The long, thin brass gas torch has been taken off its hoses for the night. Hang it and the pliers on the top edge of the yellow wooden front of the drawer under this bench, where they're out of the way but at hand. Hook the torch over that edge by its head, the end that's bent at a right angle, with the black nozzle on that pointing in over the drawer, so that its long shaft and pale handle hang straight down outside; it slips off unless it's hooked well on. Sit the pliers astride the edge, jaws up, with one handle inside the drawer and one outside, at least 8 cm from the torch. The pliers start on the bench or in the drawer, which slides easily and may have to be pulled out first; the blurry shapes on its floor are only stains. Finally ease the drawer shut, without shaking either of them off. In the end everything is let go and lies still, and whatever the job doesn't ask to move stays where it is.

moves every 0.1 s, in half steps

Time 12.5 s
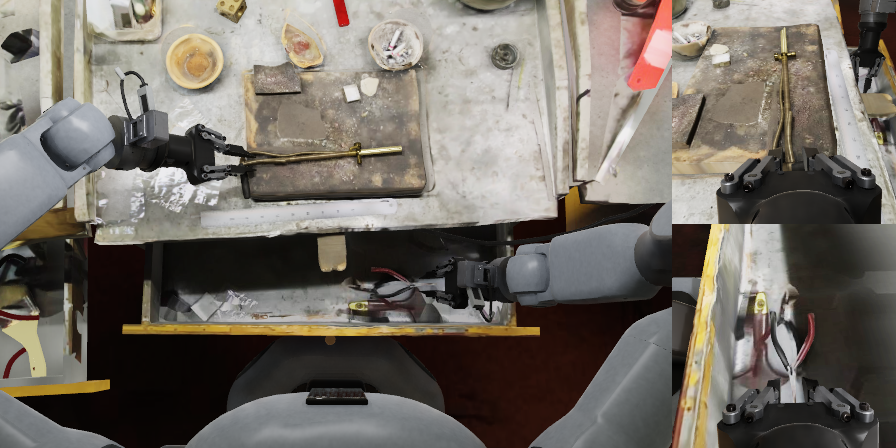C580 R541828280450586504502496600024e606676277 L467768323571571506509500400022e372667254

R496508500 L502502502
R496510500 L502502502
R494510500 L502502502e504490508
R494508502 Le504490508
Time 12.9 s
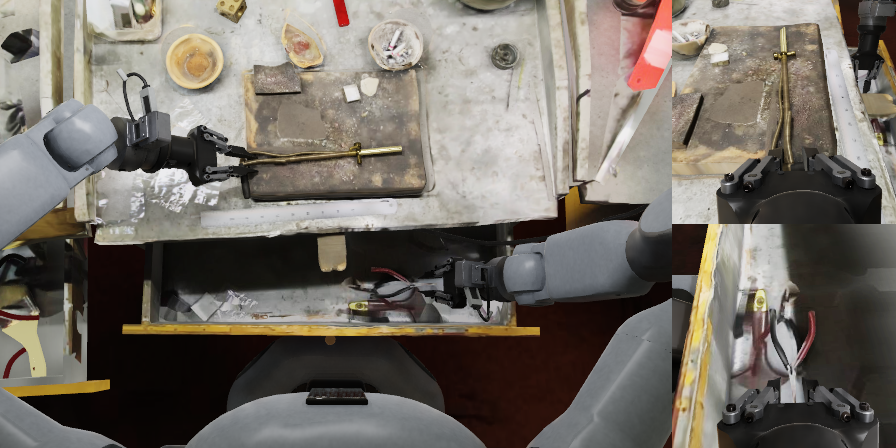C580 R541830280450587504501496600024e604677279 L468769323571570506509499400022e373666255

R492508502e479504515 L502500504
R494506500e477500517 L502498504
R498506496 L502500502
R498508500 L504502502
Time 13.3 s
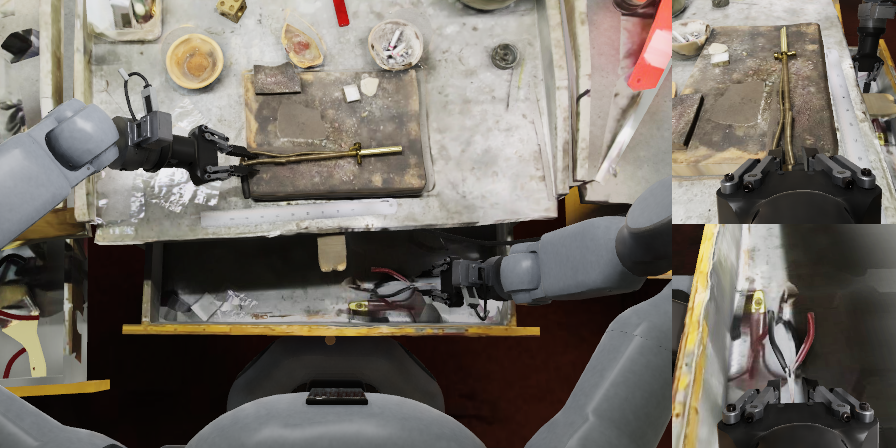C580 R540830280450587504501496600024e601678281 L468770324571571506509500400022e373666256

R496506500 L504502502
R496506498
R492506500e479504513
R492508500e475504515
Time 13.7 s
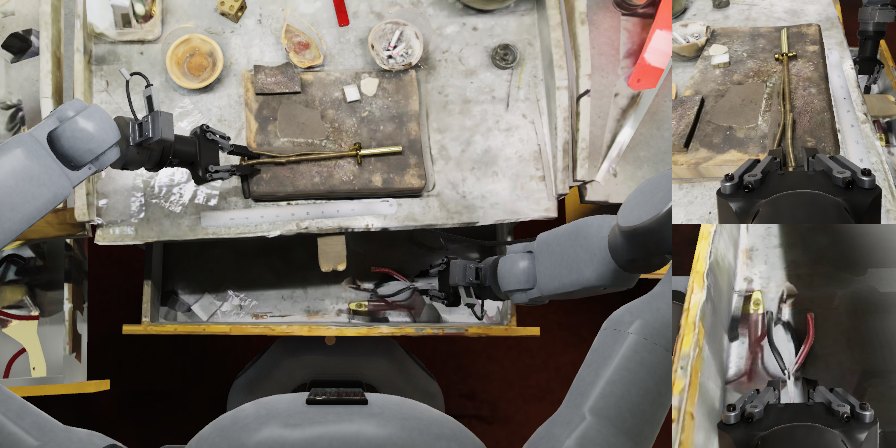C580 R539832281450586504502496600024e599679282 L469770324571570506509500400022e374666256

R498508498
R502506500
R502504498
R502504498
R502504500
R502504500
R502504498
R502504498
R502504500
R502504500
R502504498
R502504498
R502504500
R502504500
R502504498500502498490 L502502502500500500495
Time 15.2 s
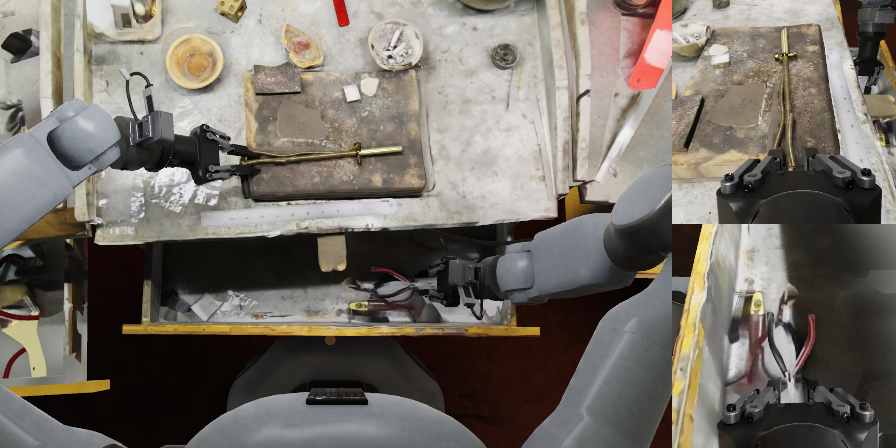C580 R538832280449586504501497600022e597679283 L469770324571570506509500400021e374666256

R502502498500502498490 L504506504500500500495
R502504500500500500489 L504506504500500502492
R500506502500500500494 L502508502500500502494
R500506500500500500486e484502509 L498508500500500502484
